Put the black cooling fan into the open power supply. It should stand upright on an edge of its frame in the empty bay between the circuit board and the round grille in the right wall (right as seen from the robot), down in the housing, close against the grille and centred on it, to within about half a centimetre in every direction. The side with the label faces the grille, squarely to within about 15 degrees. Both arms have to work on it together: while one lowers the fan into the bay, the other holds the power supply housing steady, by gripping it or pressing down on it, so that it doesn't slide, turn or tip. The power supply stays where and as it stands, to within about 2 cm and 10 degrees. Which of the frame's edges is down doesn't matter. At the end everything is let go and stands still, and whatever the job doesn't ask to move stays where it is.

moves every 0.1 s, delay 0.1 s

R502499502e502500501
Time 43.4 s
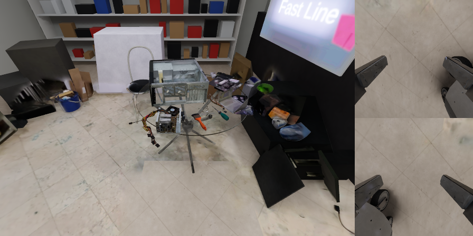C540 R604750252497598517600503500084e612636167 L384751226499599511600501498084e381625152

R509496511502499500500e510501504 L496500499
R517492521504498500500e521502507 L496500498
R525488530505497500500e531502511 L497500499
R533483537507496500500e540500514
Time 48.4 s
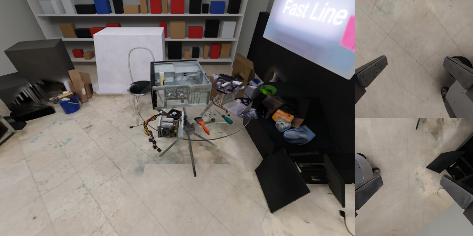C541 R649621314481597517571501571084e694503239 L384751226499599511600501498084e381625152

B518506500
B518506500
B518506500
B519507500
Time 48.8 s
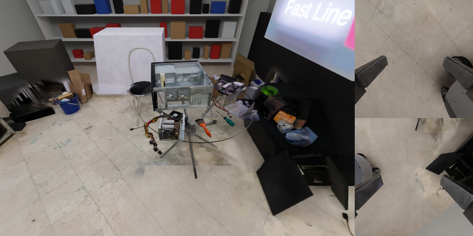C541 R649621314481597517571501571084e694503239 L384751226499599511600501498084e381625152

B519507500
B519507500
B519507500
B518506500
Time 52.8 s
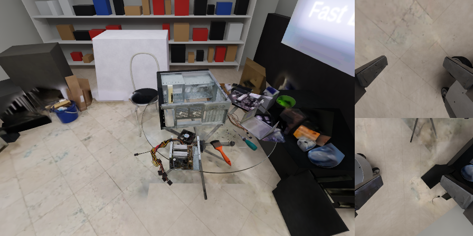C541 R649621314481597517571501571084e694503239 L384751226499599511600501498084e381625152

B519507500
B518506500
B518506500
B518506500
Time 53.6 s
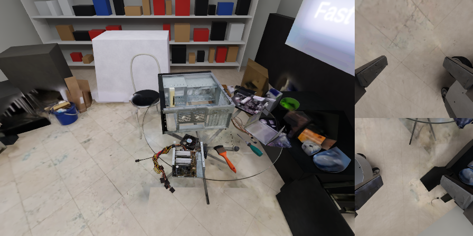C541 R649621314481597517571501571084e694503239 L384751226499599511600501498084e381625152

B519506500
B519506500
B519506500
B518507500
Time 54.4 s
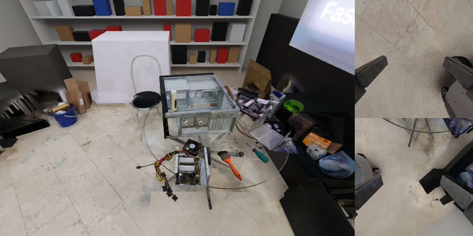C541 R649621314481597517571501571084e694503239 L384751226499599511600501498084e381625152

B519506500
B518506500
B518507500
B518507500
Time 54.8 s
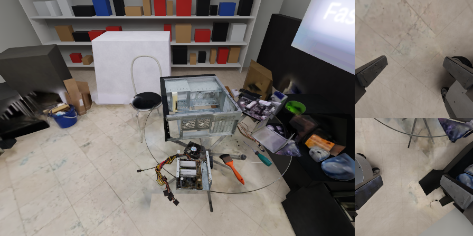C541 R649621314481597517571501571084e694503239 L384751226499599511600501498084e381625152

B518507500
B519507500
B519506500
B519506500
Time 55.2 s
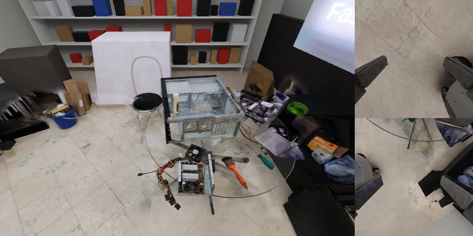C541 R649621314481597517571501571084e694503239 L384751226499599511600501498084e381625152

B518506500
B518507500
B518507500
B518507500
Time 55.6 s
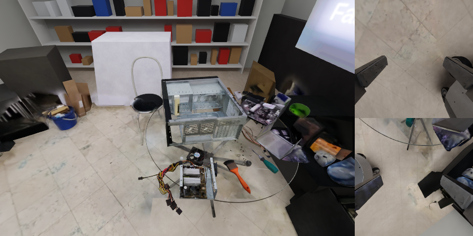C541 R649621314481597517571501571084e694503239 L384751226499599511600501498084e381625152

B518507500
B518507500
B518506501
B519506500
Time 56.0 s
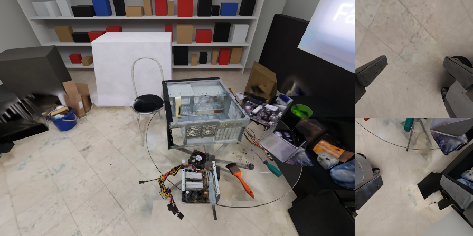C541 R649621314481597517571501571084e694503239 L384751226499599511600501498084e381625152

B519506500
B519507500
B519507500
B518507500
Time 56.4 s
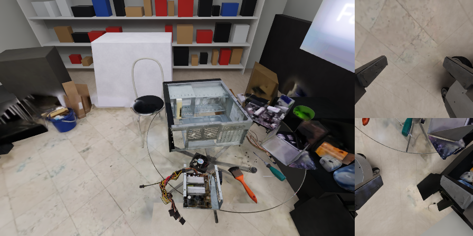C541 R649621314481597517571501571084e694503239 L384751226499599511600501498084e381625152

B513505500
B509503500
hold
hold
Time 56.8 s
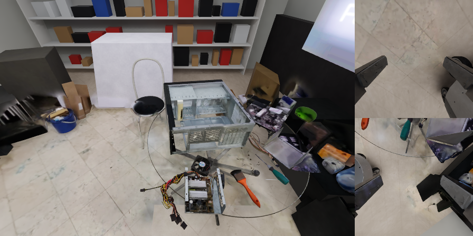C541 R649621314481597517571501571084e694503239 L384751226499599511600501498084e381625152

hold
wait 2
R495500501 L501496507
R490500502500499499500 L501492513
R480500505499498499500 L501484525501501500500
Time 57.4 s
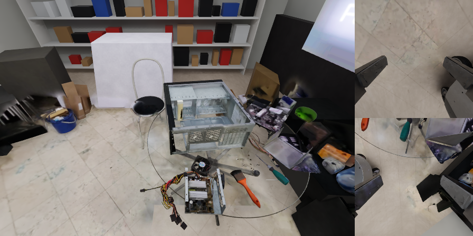C541 R648620314481597517571501571084e692502242 L384749227499599510600502499084e380626153

R472501507 L502477534502502500500e485506512
R462502510499497500500 L502470544e482509518
R455502512498495501500 L501464551502502499500
R449502513497495501500 L503461558503502499500
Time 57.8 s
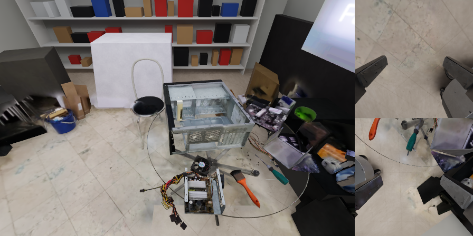C540 R633620319480597515567502574084e684498255 L385737245500599513600501496084e375630160

R445502513497496500500 L503461557502502499500
R443502514498495500500 L503460559502502499500
R444502515498495500500 L502460559502502500500
R444502514498496500500 L503460559503503500500
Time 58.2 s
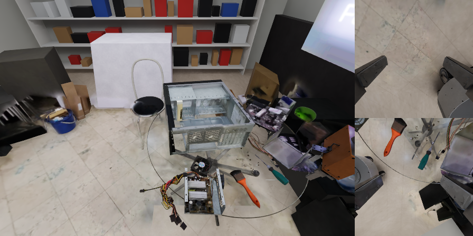C540 R610621325479597511563505578084e669494273 L386721268501599515600500494084e371637176

R444502514498495500500 L504459559503503499500
R444502514498495500500 L507456555502505499500
R444502514497495500500 L510453552502507500500
R444502513497495500500 L513450548502510500500
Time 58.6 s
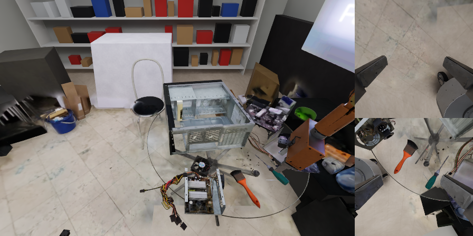C540 R586621332478597507558507581084e651493288 L389703291503599517599500486084e368643197

R443501514498495500500 L515447546502513499500
R446501513498495500500 L516446544502513499500
R449502513498496500500 L516446544502513500500
R456502511498497500500 L515450542502512500500
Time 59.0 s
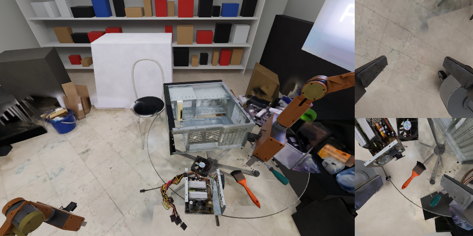C540 R564621338477597503553510584084e634496299 L396681308507598518595499467084e367645222

R461501509499497501500 L514453539502511500500
R470501507499497501500 L512461532501510500500
R476501505 L509468527501508500500
R483501504499498500500 L506476520501505500500
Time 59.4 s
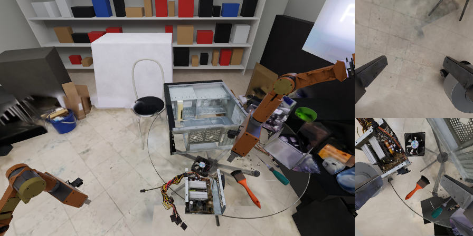C540 R551621342477597500549511586084e624500304 L401664322510598518589500454084e369642243

R487501503 L505482515501504500500
R491500502 L504488510
R494500502 L503492506500502500500
R496500501 L501495504
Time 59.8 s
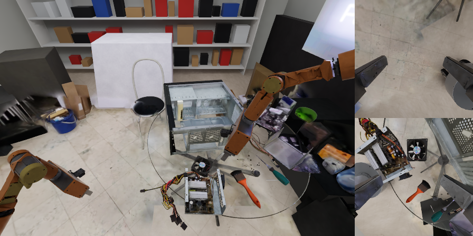C540 R547621343477597500548512587084e620501305 L403659326511598519587500450084e370640251

R497500500 L501497503
R498500500 Le505501501
hold
hold
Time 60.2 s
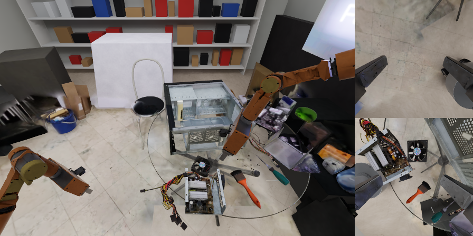C540 R546621343477597500548512587084e619501305 L403658327510598519586501449084e371639252

hold
hold
R496504503501500498500 L503494500501502499500
R492507506503500495500 L507488500501504499500
R483513508505500491500 L514477501501507499500
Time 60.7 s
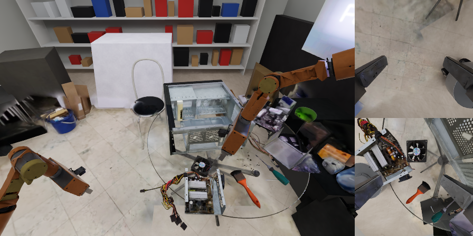C540 R544623344479598501549510587084e612501306 L403656327511598518585500448084e372639255

R476518511507500489500 L520468502502509498500
R471527513508499488500 L525457503503512497500
R469534514508499487500 L527451503503515497500
R476539509505499491500 L527450504503515497500
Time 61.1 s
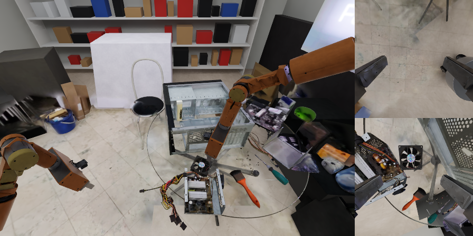C540 R533633350496599512550491586084e591505307 L413640327518597518575499433084e377634265

R483540504502499496500 L526453503503513498500
R493535502 L522461502503511498500
R497530500 L518467503502509498500
R499522500 L513476502501507499500
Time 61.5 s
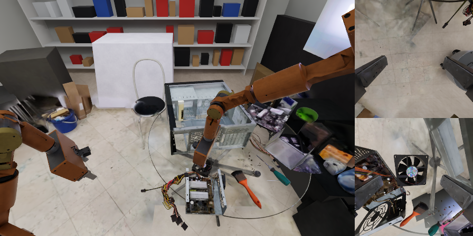C540 R529647351500599513549488587084e578515309 L422623328524595518562500422084e384627278

R500516500 L510482502501505499500
R500511500 L506488501501503499500
R500508499 L504492501
R500505499 L503495500500501500500
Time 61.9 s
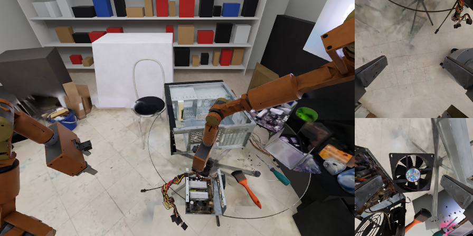C540 R529652351500599513549488587084e577519310 L425617328526595518558500419084e388624283

R500504500 L502497500
hold
hold
hold
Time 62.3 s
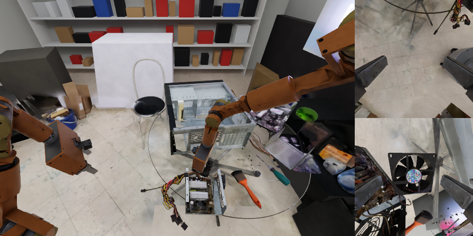C540 R529653351500599513549488586084e577520310 L426617328526595518558500418084e388623284

hold
R504506500
R508512500
R505513500
R501510500500500501500
R502506502499500501500
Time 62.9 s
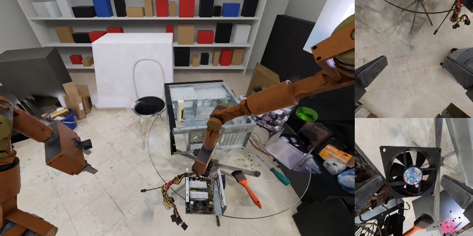C540 R530658351500599514548488587084e578523311 L426617328526595518558500418084e388623284

R503503504498500501500
R502505503494501503500
R501508501491501505500
R501509499493501504500
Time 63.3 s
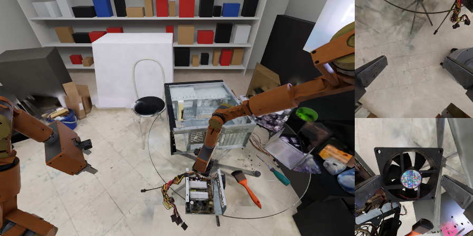C540 R531660353496600507549496587084e582527313 L426617328526595518558500418084e389623284

R500509498496500502500
R500506499
R499503499
R499501500500500500491
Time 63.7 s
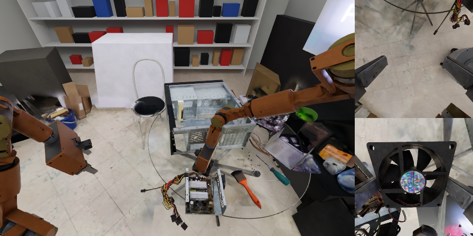C540 R531662353494600503549500587084e585532315 L426617328526595518558500418084e389623284

R500501499500500500491
R500500499500500500495
R500500500500500500495
R500500500500500500495
R500500500500500500505
R500493500 L507498500501502499500
R501485500 L514496499502503498500
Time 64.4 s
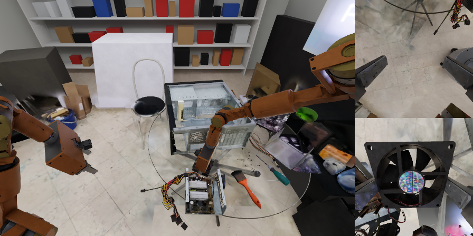C540 R531662353494600503549500587080e585530314 L426617328526595518557500418084e390623284

R501472500 L525494496503505497500
R500462500500500501500 L534492494503507496500
R499451497502499506500 L546489493504509494500
R500444492504497510500 L553488492505511493500
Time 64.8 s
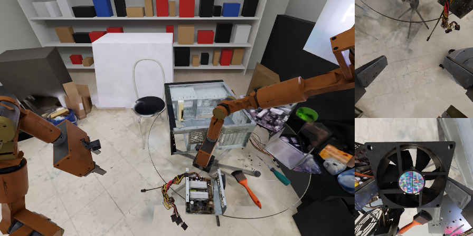C540 R531647351491600503548501588080e592520312 L440614326533592519549500413084e397623284

R502447487505496516500 L557487491505511493500
R502454483506495520500 L557487491505511494500
R503471479506494522500 L557487491505511494500
R502484479507493523500 L557487491505511493500
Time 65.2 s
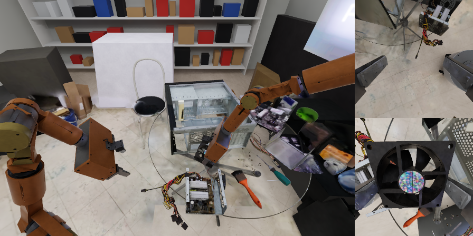C540 R530629344463593510540506592080e614509309 L464608322545587520534504406084e409622284

R504492476506494524500 L557487490505511493500
R504495475506494524500 L557487490505511493500
R504496475506494524500 L557487491505512493500
R504496476506494525500 L557487491505512493500
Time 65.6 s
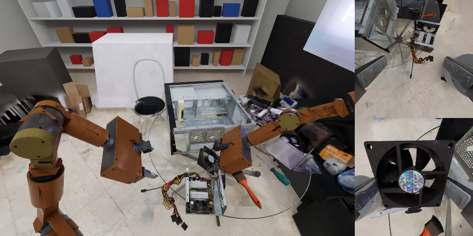C540 R530626333432573512526508596080e644526304 L488602318557580517519508402084e420621282

R506498476505495525500 L556492490504510494500
R508501476504495524500 L554497490504509495500
R508506476504495522500 L546509493503507496500e504500497
R508512476503495521500 L539519495501504498500e496504497
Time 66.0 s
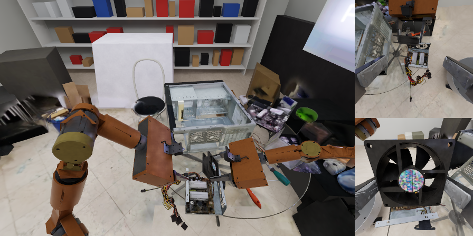C540 R531623324410542510513503599080e669564289 L511600314567573514506514401084e427620280

R506514479502496518500 L528524498
R504514482501497515500 L522524499
R502510487501497511500 L516520499
R501508490500498508500e497538475 L512514499e491502502
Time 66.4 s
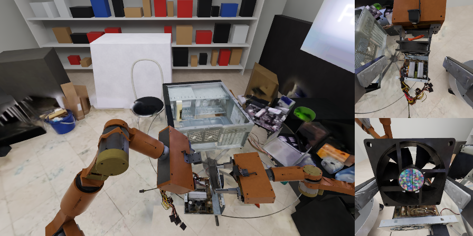C540 R532627316402521505506501600080e674590274 L520610314566574513505513401084e426621279

R500505494500499506500e496531479 L508509499e488499507
R500506494500499504500 L503507500
R500503496 L503504500
L502504500
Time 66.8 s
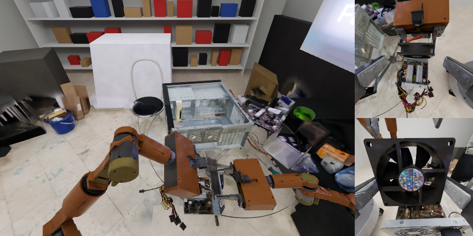C540 R532629315401515504504501600080e673599268 L523613314566574513505513401084e424622279

Re498511492 L501502500e493499504
Re498511492 Le493498505
R500502498
hold
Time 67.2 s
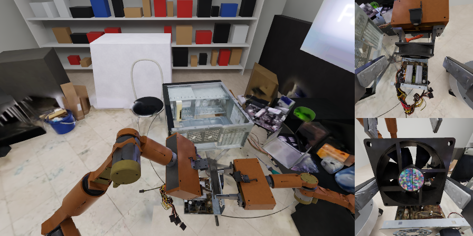C540 R532629314401515504505501600080e673601266 L523614313566574513504513401084e423621280

hold
hold
hold
hold
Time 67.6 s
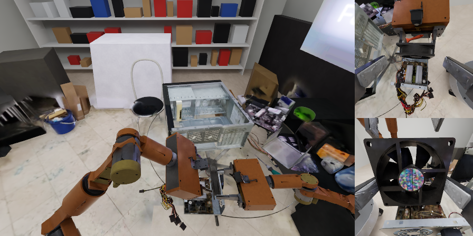C540 R532629315401515505505501600080e673601266 L523614313566574513504513401084e423621280

hold
hold
L503507501500499498500
L507513502499498497500
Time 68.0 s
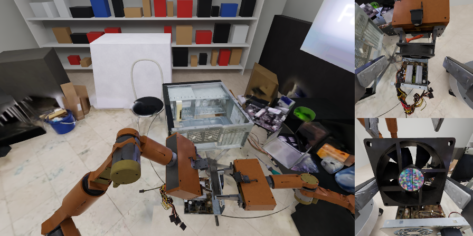C540 R532629315401515505505501600080e673601266 L524613314568572514506513401084e423622279

L507514501
L507511500
L504505505499501500500e493496507
L500501510e491492513
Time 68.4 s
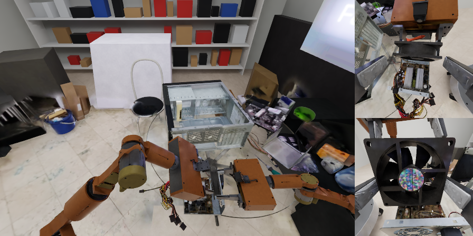C540 R532629315401515505505501600080e673601266 L527619314568572512505511401084e422623279

L502502506494505500500
L505505500490509500500
L507506499493507500500
L508506499496503500500
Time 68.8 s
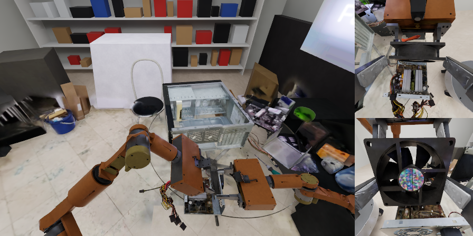C540 R532629315401515505505501600080e673601266 L528621316568573499497501400084e421620282

L507507498
L505507498e496499502
L503505499e494498504
L500502500
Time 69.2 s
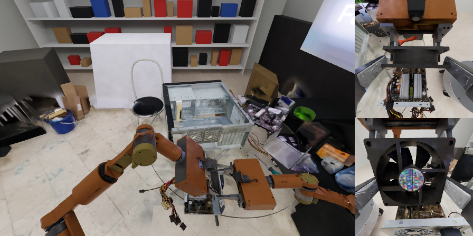C540 R532629315401515505505501600080e673601266 L531623314568573497496500400084e422619283

L500501500500500500490
L500500500500500500490
L500500500500500500494
L500500500500500500495
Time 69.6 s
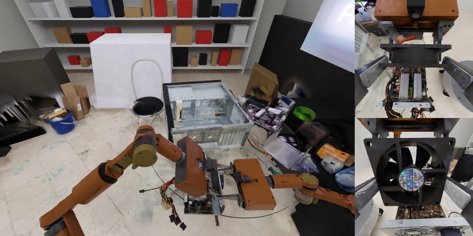C540 R532629315401515505505501600080e673602266 L531623315568573497496500400079e421619283

L500500500500500500495
L500500500500500500505
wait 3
R500500500500500501514
R500500500500500501505
hold
hold
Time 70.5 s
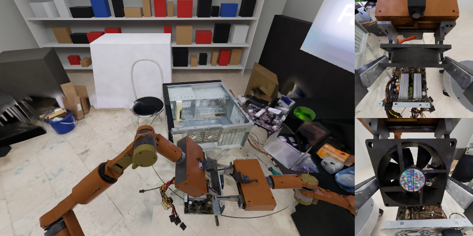C540 R532629314401514504505501600084e673602265 L531623315568573497496500400079e421619283

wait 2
R508499500
R515498500
R518499501500500498500
R519500502500500496500
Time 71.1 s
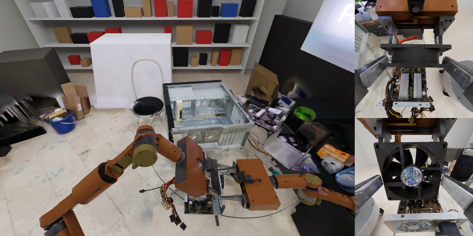C540 R537628314401515504504501600084e676598265 L531623315568573497496500400079e421619283

R515504509500500489477e509478509 L500502500
R509507516500500483477e504468522 L500504500e495498503
R508507523502500478465 L500506499501500501500e495498504
R508507526502500475471 L499507500
